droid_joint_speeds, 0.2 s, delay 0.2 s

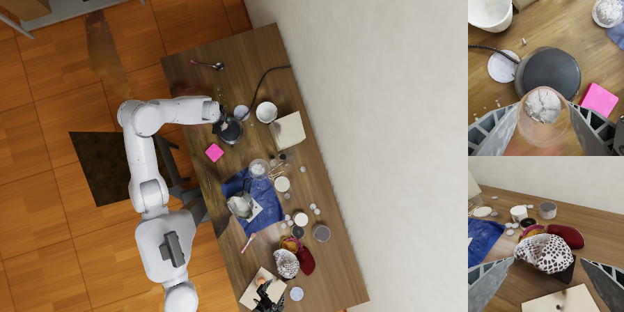R joints -15 22 -21 -111 70 1 18, 346 -413 192, 75 28 -61, 35 -94 0, 82. L joints 118 35 -70 -102 -91 18 -21, 338 419 151, 22 -13 -97, -50 -86 0, 54. Camera 324 181 1450, 2 5 -100, 95 -31 0

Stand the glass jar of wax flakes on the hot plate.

[0.00, 0.00, 0.00, 0.00, 0.00, 0.00, 0.00, 0.01, 0.32, -0.01, -0.33, 0.02, -0.16, 0.05, 0.24, 0.56]
